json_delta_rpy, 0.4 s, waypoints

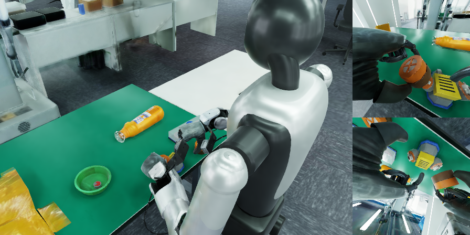R 341 -26 99, 7 37 -93, 57 74 34, 83, tips 36 84 126, 40 166 138, 23 110 67, 1 114 69, -21 114 67. L 369 83 94, 11 -54 -83, -99 -16 -3, 58, tips 73 -104 124, 74 -149 141, 47 -101 73, 25 -111 71, 5 -114 70. Camera -179 653 886, 53 -62 -58, -76 -65 0

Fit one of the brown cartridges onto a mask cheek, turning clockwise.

{"right": {"position": {"x": 0.0, "y": -0.2, "z": -0.1}, "grip": 0.84, "thumb": {"thumb_x": 0.1, "thumb_y": 0.8, "thumb_z": -0.1}, "index": {"index_x": 0.0, "index_y": -0.6, "index_z": 0.0}}, "left": {"position": {"x": -0.9, "y": -2.4, "z": 0.0}, "rotation": {"roll": -0.2, "pitch": 0.1, "yaw": -0.1}, "grip": 0.55, "thumb": {"thumb_x": 0.0, "thumb_y": 0.1, "thumb_z": 0.1}, "index": {"index_x": 0.1, "index_y": -0.2, "index_z": 0.0}}}
